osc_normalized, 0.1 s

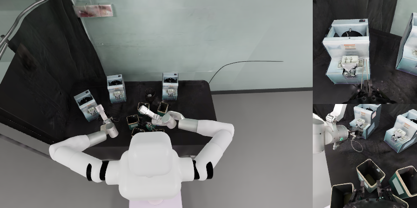R 377 73 182, 32 74 -59, 92 -39 2, 28. L 468 373 98, 73 50 -47, 56 -83 -1, 2. Camera -128 -20 1319, 48 -2 -88, -1 -100 1

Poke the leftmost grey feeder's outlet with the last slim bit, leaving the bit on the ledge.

[0.000, 0.000, 0.000, 0.000, 0.000, 0.000, 0.15, 0.020, 0.007, 0.004, -0.002, -0.002, -0.003, 1.00]
